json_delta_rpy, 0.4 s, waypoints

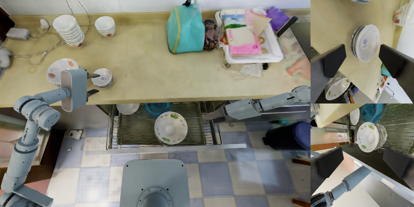R 466 -266 40, -6 69 -72, 6 -72 -70, 88. L 634 287 77, 65 -21 -73, 70 -22 68, 71. Base. Head 0 68. Camera 304 0 643, 37 0 -93, 0 -100 0

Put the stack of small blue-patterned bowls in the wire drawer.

{"right": {"position": {"x": 0.1, "y": -0.1, "z": 0.0}, "grip": 0.99}, "left": {"position": {"x": 3.8, "y": -0.7, "z": -23.7}, "rotation": {"roll": 0.1, "pitch": -0.2, "yaw": -0.2}, "grip": 0.59}}
